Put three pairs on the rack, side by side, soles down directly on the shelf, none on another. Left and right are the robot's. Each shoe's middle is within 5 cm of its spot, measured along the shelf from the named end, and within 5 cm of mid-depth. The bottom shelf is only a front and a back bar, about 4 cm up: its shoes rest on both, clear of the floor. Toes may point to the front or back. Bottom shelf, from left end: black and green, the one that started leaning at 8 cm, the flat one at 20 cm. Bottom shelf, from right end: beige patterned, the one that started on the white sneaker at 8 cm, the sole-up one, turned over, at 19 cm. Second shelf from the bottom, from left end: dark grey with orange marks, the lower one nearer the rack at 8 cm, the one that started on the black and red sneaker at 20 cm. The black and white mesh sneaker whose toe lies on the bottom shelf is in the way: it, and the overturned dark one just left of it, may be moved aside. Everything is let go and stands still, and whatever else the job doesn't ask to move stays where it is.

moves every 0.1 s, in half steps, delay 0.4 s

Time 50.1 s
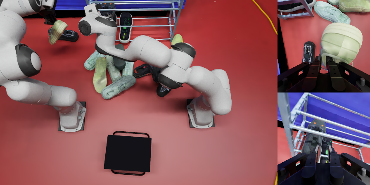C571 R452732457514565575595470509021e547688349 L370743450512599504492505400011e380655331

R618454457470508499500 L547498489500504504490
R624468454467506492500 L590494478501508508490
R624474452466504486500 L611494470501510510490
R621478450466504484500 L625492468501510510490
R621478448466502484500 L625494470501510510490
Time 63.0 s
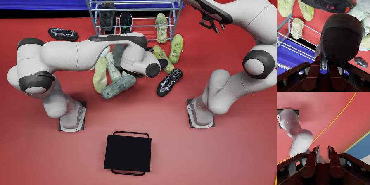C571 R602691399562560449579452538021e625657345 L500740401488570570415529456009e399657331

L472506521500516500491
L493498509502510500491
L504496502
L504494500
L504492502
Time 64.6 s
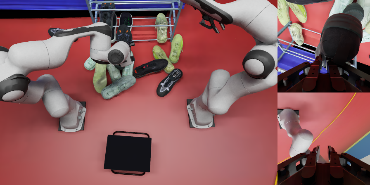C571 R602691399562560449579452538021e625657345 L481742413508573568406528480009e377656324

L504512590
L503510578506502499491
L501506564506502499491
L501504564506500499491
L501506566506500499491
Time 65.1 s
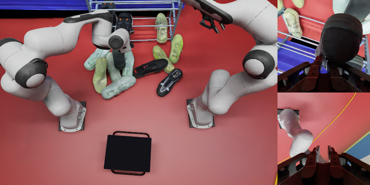C571 R602691399562560449579452538021e625657345 L480747441508570571406529483009e390656335

L503504568
L503504566506500499491
L501502566506500499491
L502506558
L503508550504500500491
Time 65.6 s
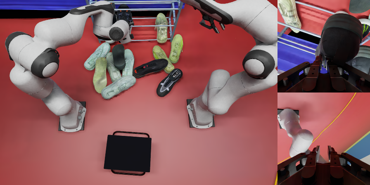C571 R602691399562560449579452538021e625657345 L480749459509566574406530485009e398658345

L502508538
L503510528
L501508512
L499504506
L502498500500500498515
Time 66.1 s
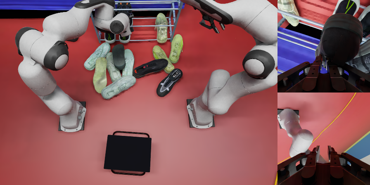C571 R602691399562560449579452538021e625657345 L479751473509563577406530486009e404661354

L502498500500500498515
L500498500500500500515
L498502498500500500506
L498506496
L498506498
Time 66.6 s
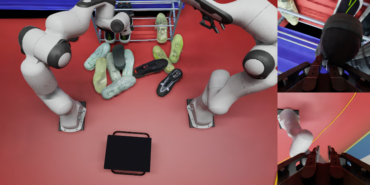C571 R602691399562560449579452538021e625657345 L480752476509563577406531486013e406662356

L498506498
L498506498
L498506498
L498506498
L498504498
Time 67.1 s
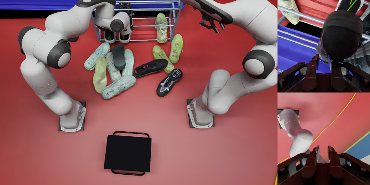C571 R602691399562560449579452538021e625657345 L480751476509563577406531486023e405662355

L498506498
L498506498
L498504498
L498504498
L496486478
L493468458
L488444431
L487426423500500502500
L476452406485500508540
L464480395471500513540
L453514386456500519540
L449528385450500522540
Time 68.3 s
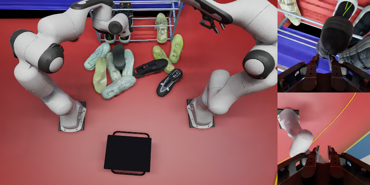C571 R602691399562560449579451538021e625657345 L478744466509563577406531486023e399659348

L443544388444500520540
L440548396446502518533
L431556407445502516525
L430560413447500514516
L430572433447502510508
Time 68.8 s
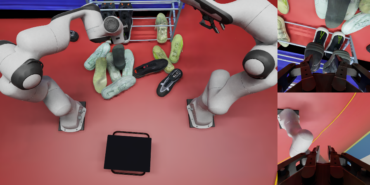C571 R602691399562560449579451538021e625657345 L466746438497586552403510478056e385655332

L430582445445504508500
L439592479448508506500
L452594501454512505500
L470582523466512500500
L481570526472510499500
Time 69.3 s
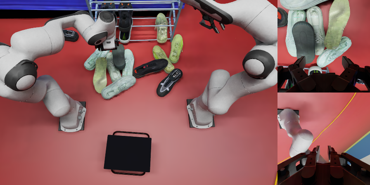C571 R602691399562560449579452538021e625657345 L449762416485598509403487479085e381655331

L491544527482508498500
L496532523486506498500
L504510514494504497500
L505498508
L506492503
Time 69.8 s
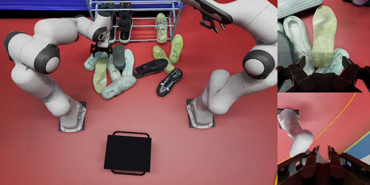C571 R602691399562560449579452538021e625657345 L435786414480594473403478494085e397658347

L504494504
L504496504
L504496504
L502496504
hold
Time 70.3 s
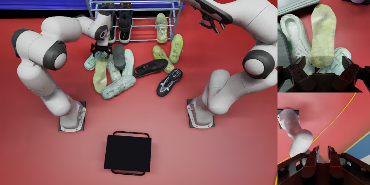C571 R602691399562560449579452538021e625657345 L434790417480592467402478498085e402660352

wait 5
L498516482502502500500
L494530464506502499500
L493546451510502497500
L490546449510502497500
L492538463506502497500
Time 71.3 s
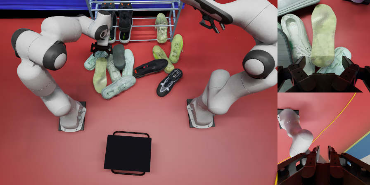C571 R602691399562560449579452538021e625657345 L434790417480592468402478498085e402660352

L495532476
L497530490
L497532490
L497534490
L495532492
